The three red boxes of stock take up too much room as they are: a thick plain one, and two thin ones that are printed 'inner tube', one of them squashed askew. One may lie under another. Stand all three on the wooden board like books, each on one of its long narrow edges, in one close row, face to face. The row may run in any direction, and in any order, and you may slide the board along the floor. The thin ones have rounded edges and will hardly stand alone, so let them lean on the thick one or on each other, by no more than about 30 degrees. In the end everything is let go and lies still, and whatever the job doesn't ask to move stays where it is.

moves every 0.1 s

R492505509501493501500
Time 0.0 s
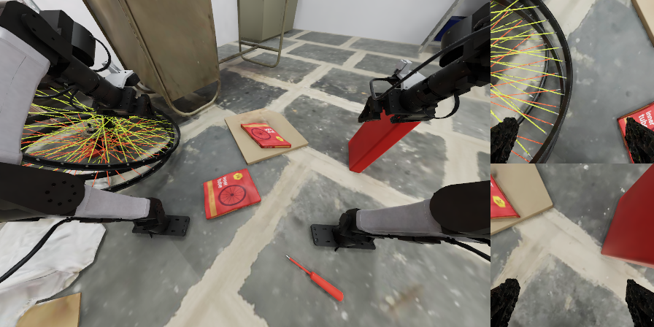C553 R600567342502589546600501493094 L413566350502589545600501493094

R484510518502487503500
R472523530502478505500
R461533540502470507500
R456539544504466507500
R456539546506465507500
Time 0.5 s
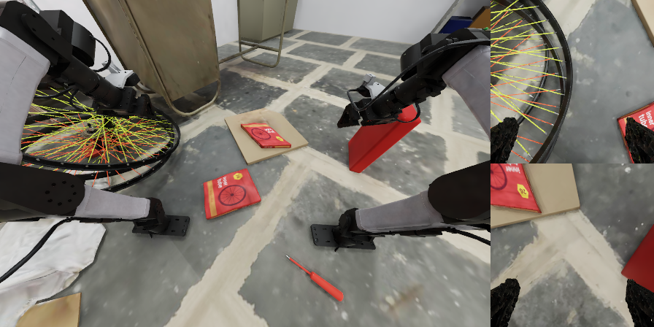C553 R590580352484589542598508520094 L413566350502589545600501493094

R456538546510465506495
R456537546512466507495
R456538545514466507495
R456538545516466507500
R456538544518466507500
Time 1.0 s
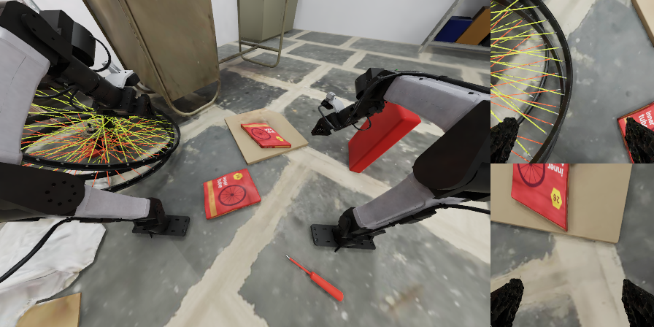C553 R575599367461584537581513557088 L413566350502589545600501493094

R455538542520466507500
R455539539521468506500
R455540536522469506500
R460536529518475506500
R465532523515479506500
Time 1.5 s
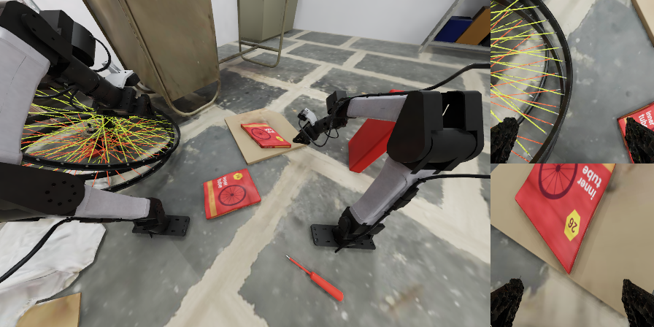C553 R560617379444576534557505582088 L413566350502589545600501493094

R474522514510486505500
R480516507506490504500
R486508502503493503500
R489505500502495503500
R491504498501496503500
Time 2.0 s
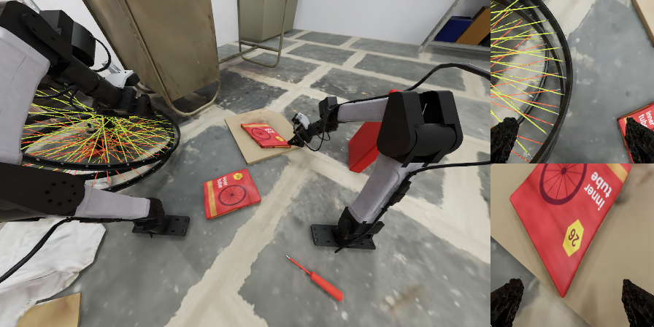C553 R556622382441573534551501586088 L413566350502589545600501493094

R492503498501496503500
R492504496500496503500
R492504496499496503500
R492504496499497503500
R492504496499497503500
R492504496499497502500
R492505495499497502500
R493505495499497502500
R493504496499497502500
R493504496499497502500
R493504496499497502500
R494504496499497502500
R493504496499497502500
R493504496499497502500
R494504496499497502500
R493504496499497502500
R493504496499497502500
R494504496499497502500
R493504496499497502500
R493504496499497502500
R493504496499497502500
R494504496499497502500
R486514495499495504500
R480524494498494505500
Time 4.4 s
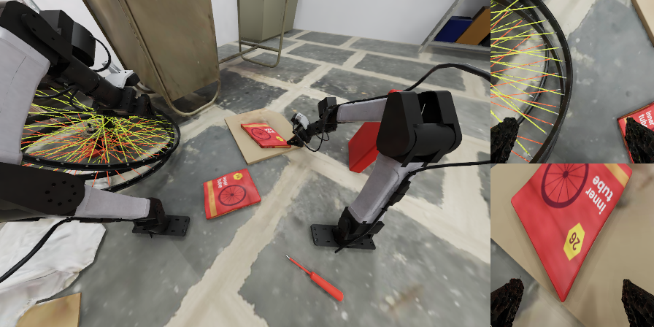C553 R555623382439572533549501587088 L413566350502589545600501493094

R476529497498495504500
R476527501499496503500
R479519506501498503500
R482514509
R487512507
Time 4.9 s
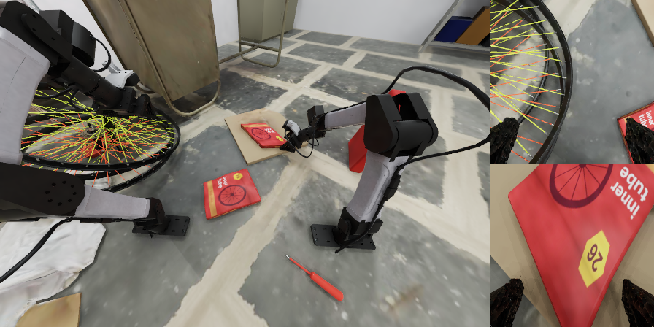C553 R547632383436571530544502590088 L413566350502589545600501493094

R490511504
R494507502499501501460
R496504501499501501460
R497504499498500501460
R497505499498500501460
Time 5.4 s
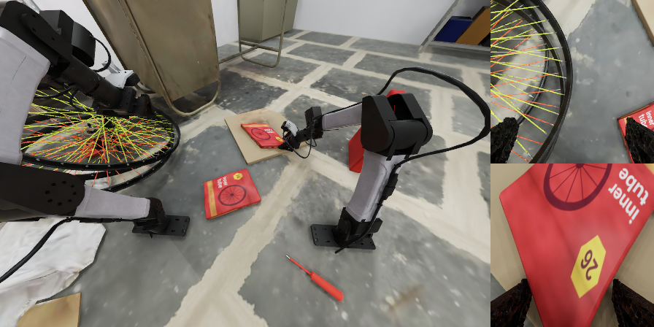C553 R546633384436571531544501590071 L413566350502589545600501493094

R497504499498500501460
R497504495
R497502492
R496502481
R496502471
R495502462
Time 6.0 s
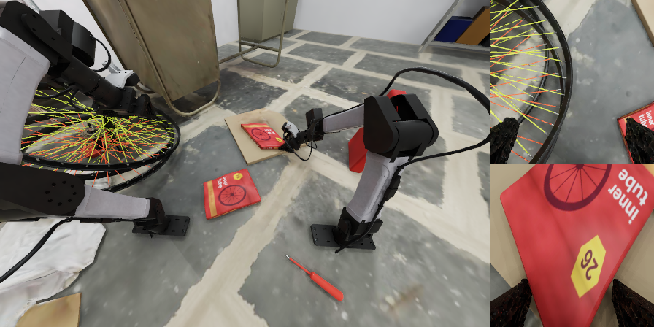C553 R546633381436569532546501589071 L413566350502589545600501493094

R495502458497499500490
R494502460
R495501464
R496501470
R496501474
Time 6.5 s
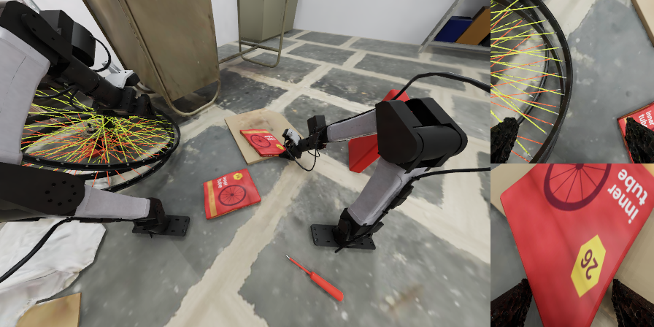C553 R545633369435569532545502589071 L413566350502589545600501493094

R497501477
R497501479
R497501480497499499490
R497501481497500499490
R497501480497499499490
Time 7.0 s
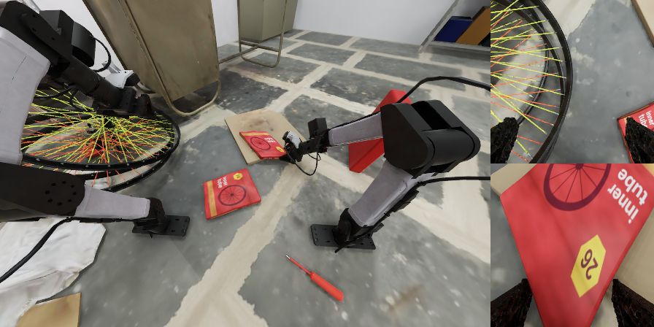C553 R544633365435569532546501589071 L413566350502589545600501493094

R497500481
R498500483
R498500485497499499517
R498500487497499499517
R498500488497499499515
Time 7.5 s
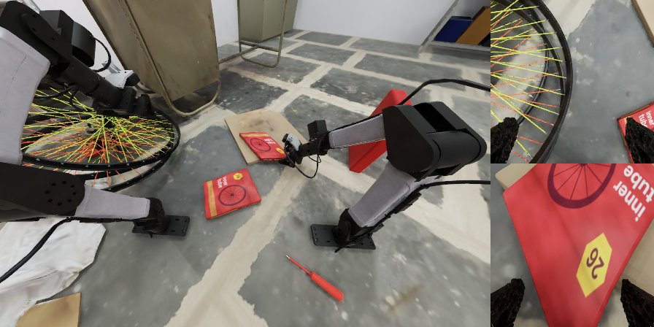C553 R543634362435570531545502589086 L413566350502589545600501493094

R499498492
R500497494
R500497494
R500497494
R500497494
R500497494
R500497494
R500497494
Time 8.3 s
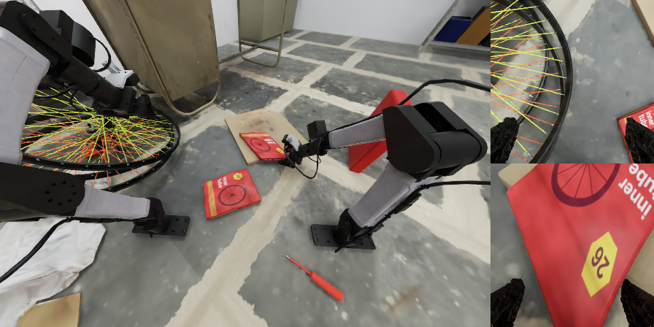C553 R543634361436571530545503589086 L413566350502589545600501493094

R501497496
R500498497
R500499498
R500499498
hold
hold
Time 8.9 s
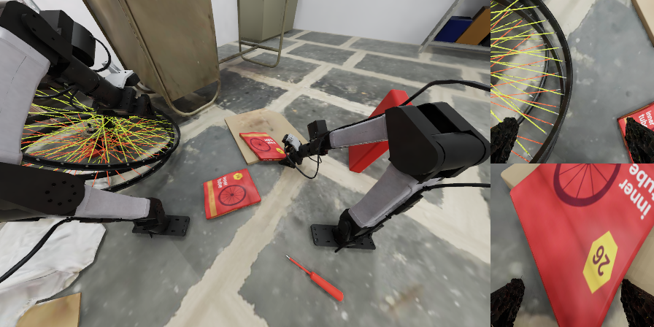C553 R544634360436571529545503589086 L413566350502589545600501493094

hold
hold
hold
hold
R504497494499499500500
R508494488497498500500
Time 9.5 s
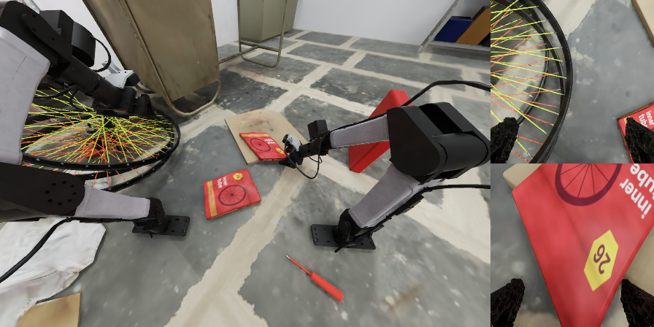C553 R544633359436571529544504590086 L413566350502589545600501493094

R517486482496499500500
R524479479494500501500
R534463486493507502500
R538451494492513502500
R538439507495517502500
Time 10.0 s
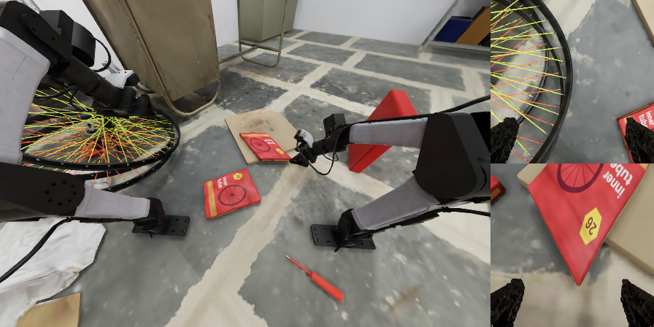C553 R555621355439573530552508585086 L413566350502589545600501493094

R538431518499519502500
R540434518501520501500
R543438516501521500500
R546440513502521498506
R548438513504521497506
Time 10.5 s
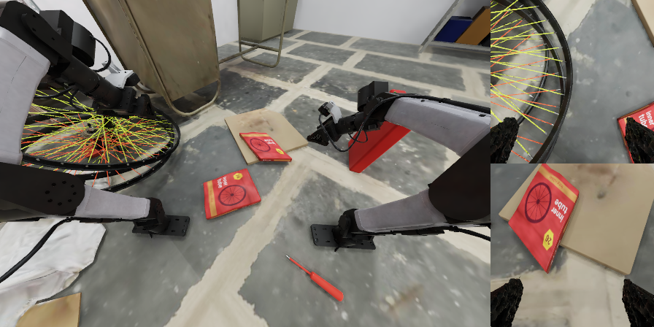C553 R570594362449571549570502571090 L413566350502589545600501493094

R550438511506521495500
R552438509507521493500
R555441505506522491500
R558442502505523489500
R562447498503526489500
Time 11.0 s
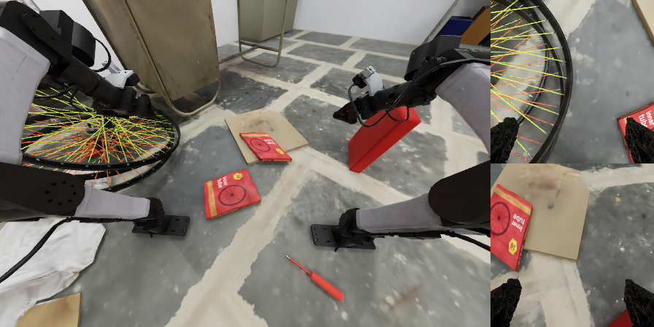C553 R590570364470569566585487551092 L413566350502589545600501493094

R564451495501529489500
R567462492498533493500
R570470491496537496500
R572486491493541504500
R572497492491544509500
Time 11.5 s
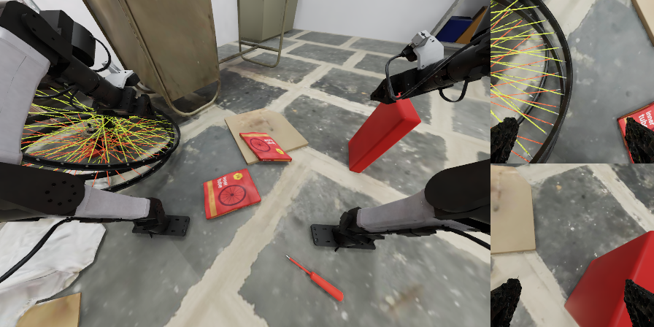C553 R612554360503570571597481514092 L413566350502589545600501493094

R569506494491545514500
R567510496493545516500
R558511500495539515500
R550511504497534513500
R538507507499524508500
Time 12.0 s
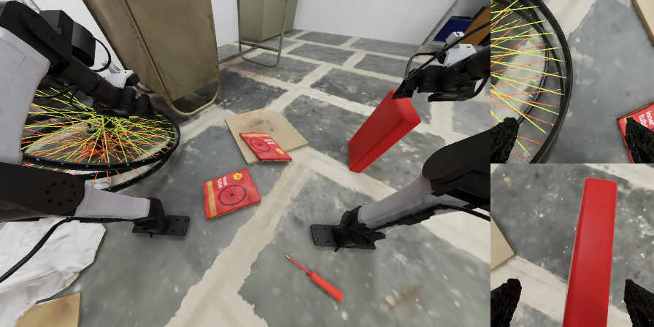C553 R631558358519578559596498472092 L413566350502589545600501493094

R530504508500517505500
R523501506501511501500
R519499505501508500500
R517499505501506499500
R517499505501506499500
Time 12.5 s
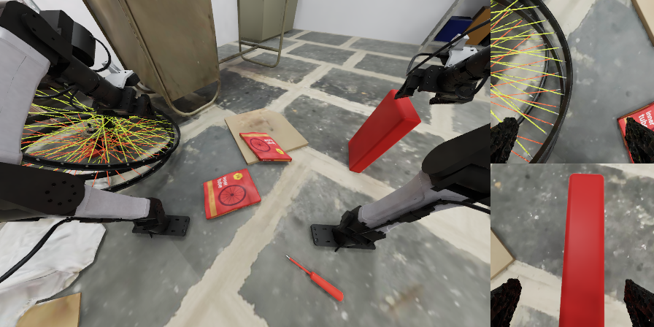C553 R633559359520580557593502464092 L413566350502589545600501493094

R517498505501505498500
R517498505501505498500
R517498505501505498500
R517498505501505498500
R517498506501505498500
R517498506501505498500
R517498506501505498500
R517499506501505498500
R517499506501505498500
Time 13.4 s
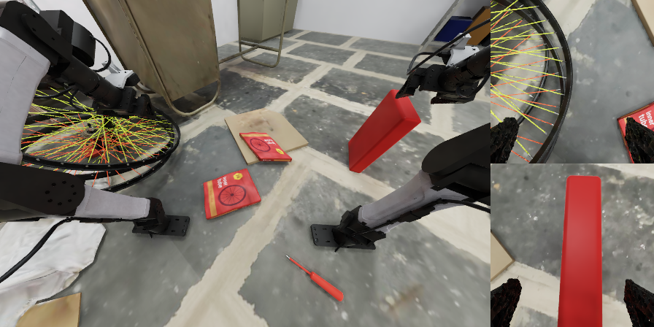C553 R634559359521580557593502463092 L413566350502589545600501493094

R514500505501504498500
R512499505501503498500
R512498505502503498500
R512498505501503498500
R512498505501503498500
R511498505502503498500
R511499504501503498500
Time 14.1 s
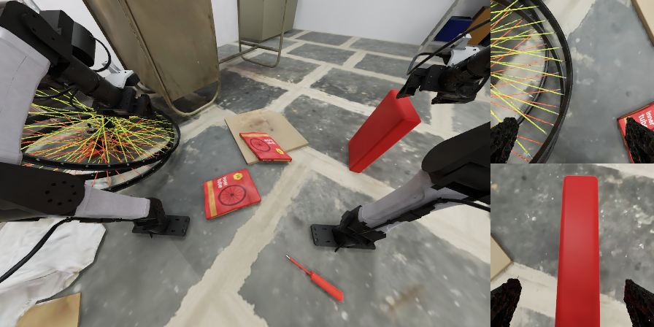C553 R635559359522580556593501462092 L413566350502589545600501493094

R511499504501503498500
R511499504501503498500
R511499504501503499500
R511499505501503499500
R510499505502502499500
R508498504
R507498504
R507498504
R507498504
R512505511500502498500
R518513518499503498500
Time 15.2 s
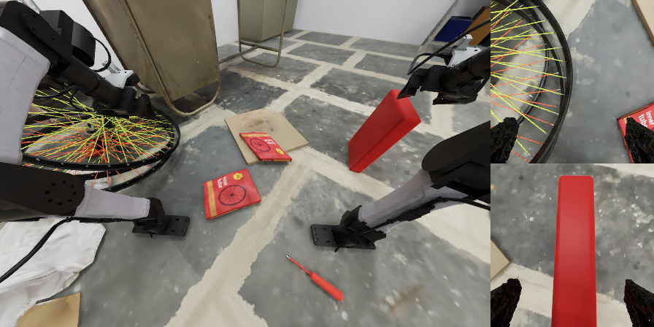C553 R636560359522580555592501461092 L413566350502589545600501493094

R520526524496503500500
R520534528494502501500
R518534529494502501500
R515531530495501500500
R512523528497500499500
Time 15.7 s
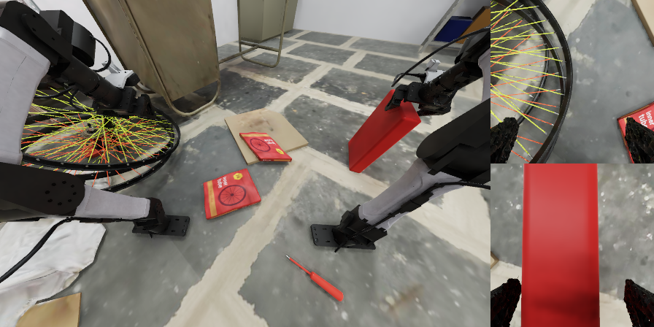C553 R641576365518588543591502459092 L413566350502589545600501493094

R511517525499500499500
R510509520
R509504516501500498500
R507500514502500497460
R506500512502500497460
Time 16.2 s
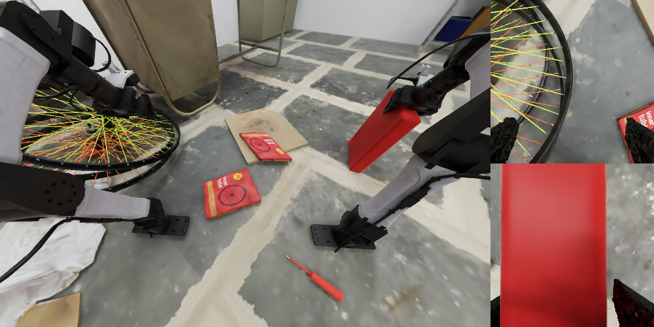C553 R643579369517589542591501459063 L413566350502589545600501493094

R504493511504500497460
R506486511506500496460
R507472512509501494460
R508458514513501492460
R502444522520500489460
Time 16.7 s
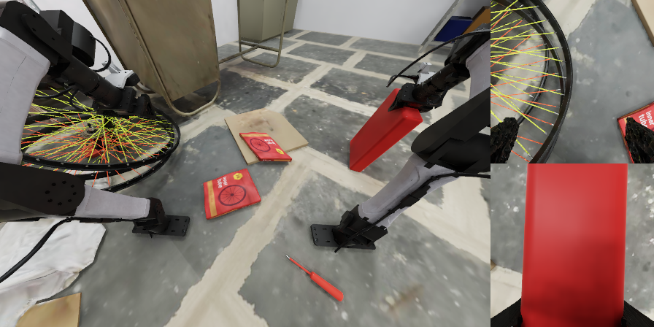C553 R643577370518589543591501459044 L413566350502589545600501493094

R495432529525499487460
R478423538530494486490
R464408546536491485490
R454397550541487483490
R449390549544486483490
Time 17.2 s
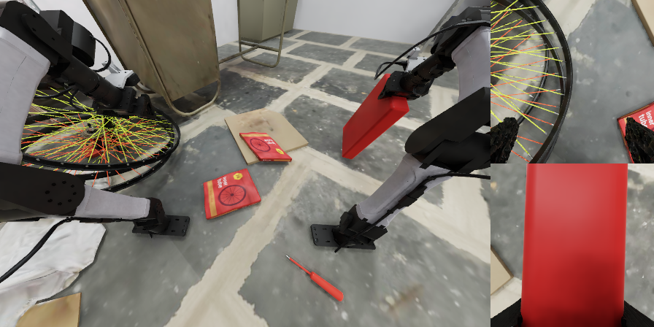C553 R631568381518581556595500469044 L413566350502589545600501493094

R448394547544484483490
R447402547543484484490
R446413547540483484490
R444416548540483484490
R444415546541483483490
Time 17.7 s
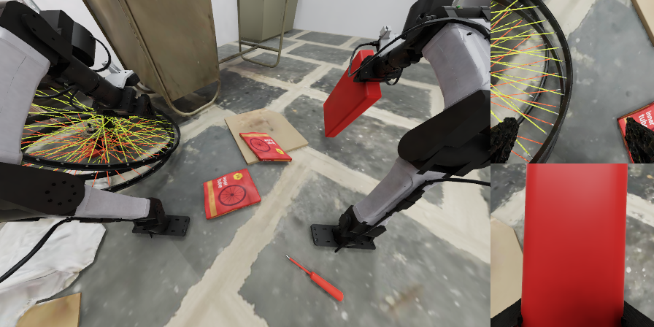C553 R607559396509566575600496491044 L413566350502589545600501493094

R444410545544483482490
R445406543546484482490
R445403542549485482490
R444402541551486484490
R442402540552487486490
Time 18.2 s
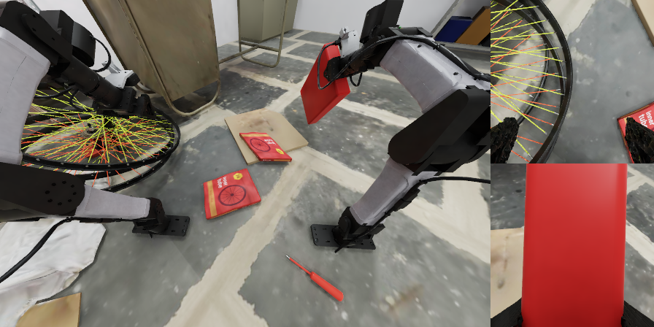C553 R582557408497551586597483514044 L413566350502589545600501493094

R441403537552487490490
R439404537553488493490
R439411536553488500490
R438415533551488506490
R439421527548488516490
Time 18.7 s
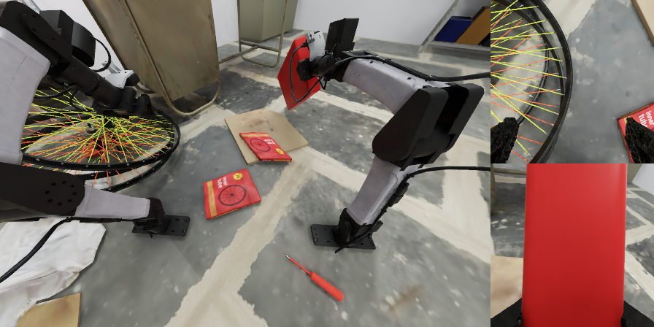C553 R557557421482532593593475527044 L413566350502589545600501493094

R439420522546487524490
R445425517542487531490
R450428513538487535490
R464427507535489531490
R477425503534493525490
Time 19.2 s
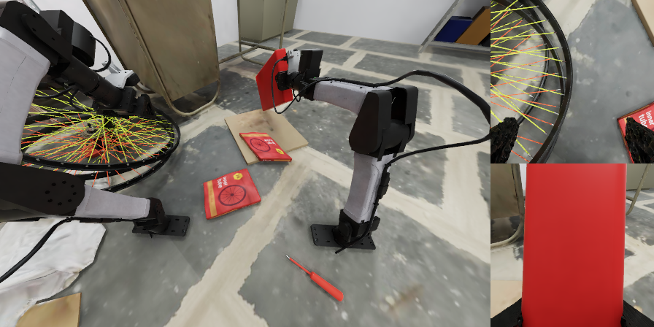C553 R538569430467522592594496535044 L413566350502589545600501493094

R488419500534496518490
R495413499536498513490
R496415500536498511490
R495422501535498510490
R494441504530499509490
